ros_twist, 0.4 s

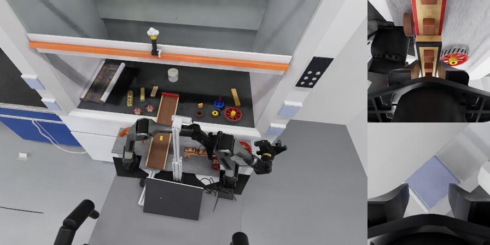R 180 -509 120, 87 -41 -28, 8 66 -75, 53. L 94 -200 81, 4 -59 -81, 100 9 -2, 31. Camera -461 -101 1108, 57 10 -82, 17 -98 1

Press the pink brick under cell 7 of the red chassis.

right_twist: {linear: {x: 0.001, y: -0.001, z: -0.001}, angular: {x: -0.01, y: 0.01, z: 0.00}}
right_gripper: {position: 0.054}
left_twist: {linear: {x: -0.002, y: 0.001, z: -0.026}, angular: {x: 0.01, y: 0.00, z: 0.00}}
left_gripper: {position: 0.015}
